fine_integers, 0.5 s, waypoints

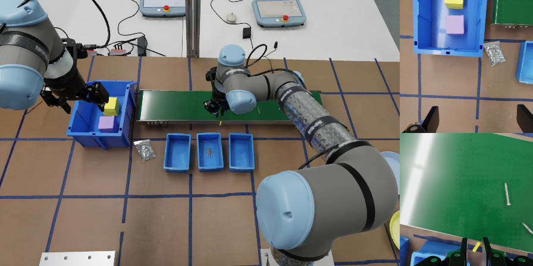R 615 -121 42, 0 0 -100, 22 -97 0, 20. L 461 277 306, 1 -1 -100, 6 -100 1, 88. Camera 77 -17 915, 46 -3 -89, -1 -100 2
61540,-12115,4196,31206,3546,9,2018,46124,27679,30590,31282,971,202,8760

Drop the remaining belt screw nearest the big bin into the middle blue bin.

68242,-15202,2237,30871,5830,-57,2016,46123,27678,30593,31282,971,203,8760
